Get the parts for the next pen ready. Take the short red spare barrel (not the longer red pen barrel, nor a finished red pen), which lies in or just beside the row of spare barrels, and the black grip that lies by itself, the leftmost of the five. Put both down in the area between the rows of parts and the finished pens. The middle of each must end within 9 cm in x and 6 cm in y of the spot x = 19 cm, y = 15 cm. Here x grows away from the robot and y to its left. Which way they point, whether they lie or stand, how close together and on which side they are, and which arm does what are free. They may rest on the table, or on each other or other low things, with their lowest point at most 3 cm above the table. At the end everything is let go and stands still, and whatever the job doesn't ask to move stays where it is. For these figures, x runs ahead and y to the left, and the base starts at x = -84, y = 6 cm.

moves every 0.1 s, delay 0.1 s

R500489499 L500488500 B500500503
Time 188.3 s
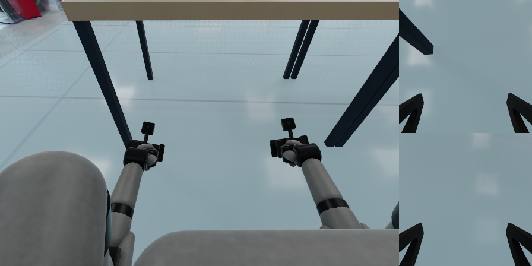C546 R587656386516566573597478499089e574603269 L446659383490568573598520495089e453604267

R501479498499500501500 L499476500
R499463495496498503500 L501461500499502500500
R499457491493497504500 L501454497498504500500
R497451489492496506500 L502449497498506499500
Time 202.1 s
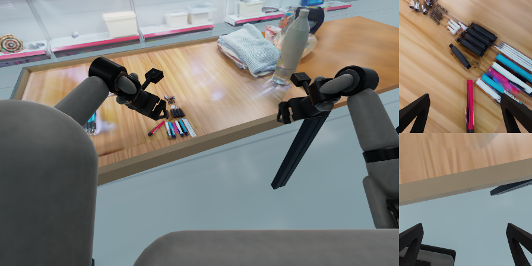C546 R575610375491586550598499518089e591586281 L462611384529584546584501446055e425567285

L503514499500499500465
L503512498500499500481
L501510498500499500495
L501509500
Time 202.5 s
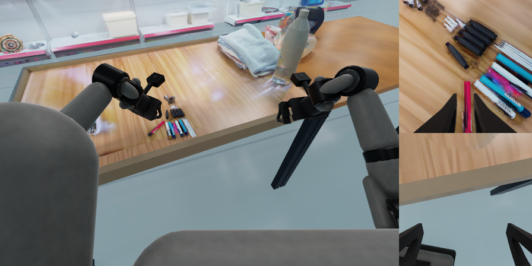C546 R575610375491586550598499518089e591586281 L463615384529584547585500447019e425569284

L502509500
L501509500
L501506499
L500507499
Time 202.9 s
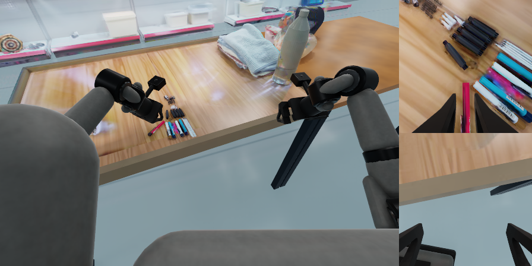C546 R575610375491586550598499518089e591586281 L463618384530583547585499447019e426570284

L500507500
L500506500
L500504499
hold
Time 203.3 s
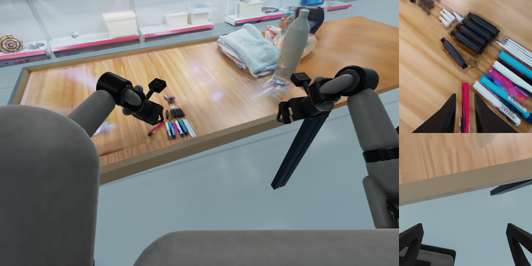C546 R575610375491586550598499518089e591586281 L463620384530583547585499447019e426571284

hold
hold
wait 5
L500501499
L500504498500499500500
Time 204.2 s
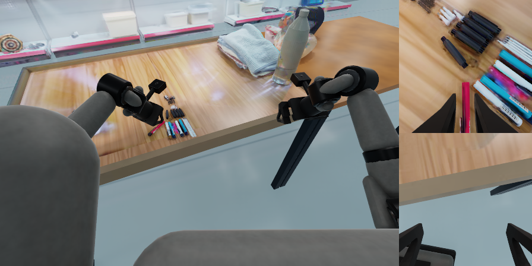C546 R575610375491586550598499518089e591586281 L463620384529583547585500447019e426571283

L499506497
L500507498
L500502500
L500501501
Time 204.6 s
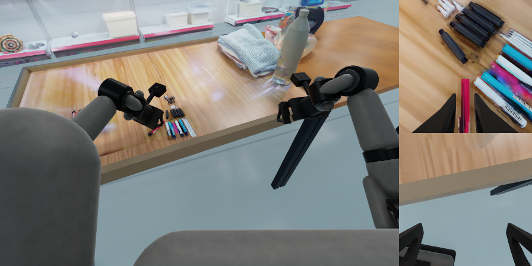C546 R575610375491586550598499518089e591586281 L463623383528583547586500448019e426573283

L500503500
L501504500
L501505499
L501503500
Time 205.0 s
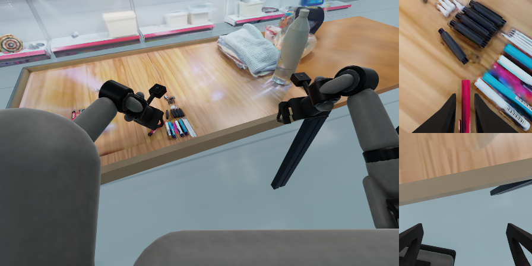C546 R575610375491586550598499518089e591586281 L463625383528583547586500448019e426573283

L500503500
L500503500
L501504499
L501505499
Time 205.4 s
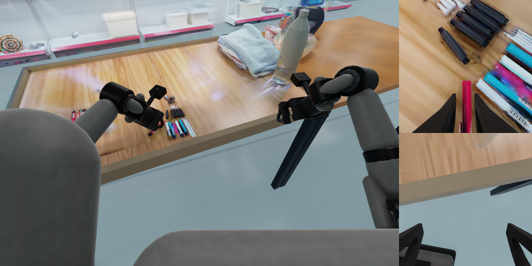C546 R575610375491586550598499518089e591586281 L463625383528583548586501448019e427573283

L500500500500500500500
L500500500
hold
hold
L500500500500500500488
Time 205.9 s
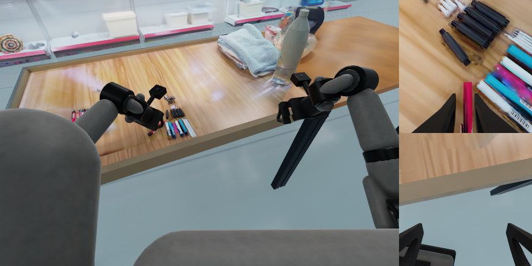C546 R575610375491586550598499518089e591586281 L463625384528583548586501448020e427573283

L500501499500500500488
L500500499500500500495
hold
L499493499
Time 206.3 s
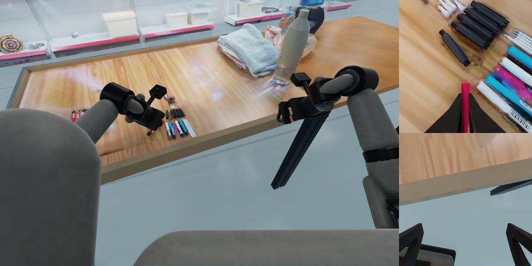C546 R575610375491586550598499518089e591586281 L463625384528583549586501448007e427573283

L499487499
L499480499
L498474500
L498480502
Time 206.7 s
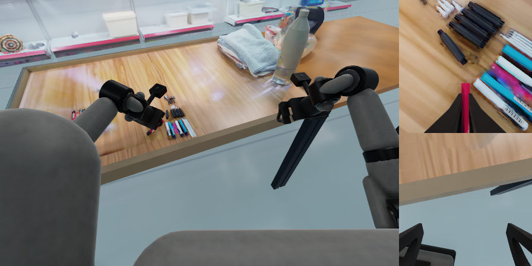C546 R575610375491586550598499518089e591586281 L463622383528583548586501448007e426573283

L498488502
L499495500
L499496500
L499496499
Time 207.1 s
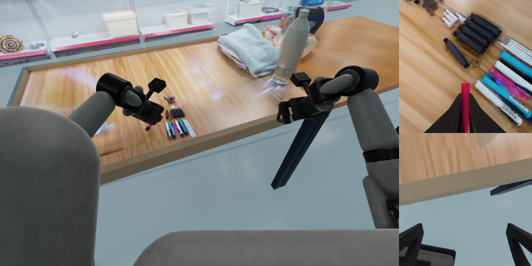C546 R575610375491586550598499518089e591586281 L463619383528583548585501448007e426571283

L499497499
L499497499
L499496500
L499496500
L499496500
L499497499
L499497499
L499497500
L499496500
L498497500
L499498499
L499497500
L499497500
L499497500
L499497499
L499497500
L498497500
L499497500
L499497500
L499497500
L494496502499499500500
L490494505499498500500
L480493511500495500500
L474494515499494499500
L470497518499493499500
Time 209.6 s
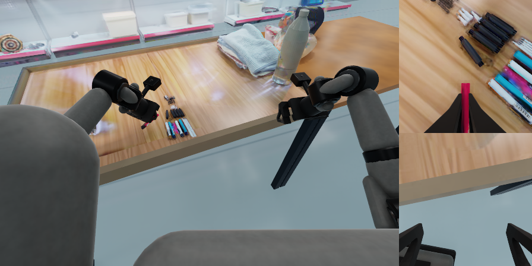C546 R575610375491586550598499518089e591586281 L455619386524584549589501454007e426570285

L473496519500494499500
L482495515501496499500
L487499512501498499500
L490503510500498498500
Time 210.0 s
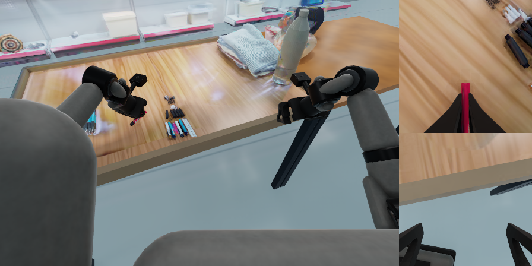C546 R575610375491586550598499518089e591586281 L446619392521584550592501461007e427567287

L490504509500498499500
L493502508500498499500
L498498506
L500500504
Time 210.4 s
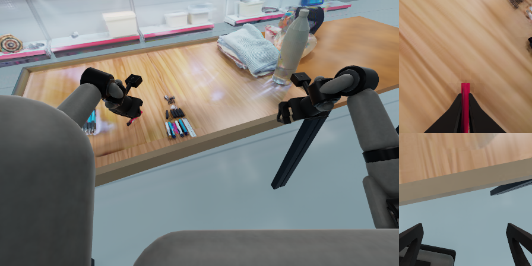C546 R575610375491586550598499518089e591586281 L441622394519585550593500464007e428567289

L500502504
L499504503
L500503503
L503501503
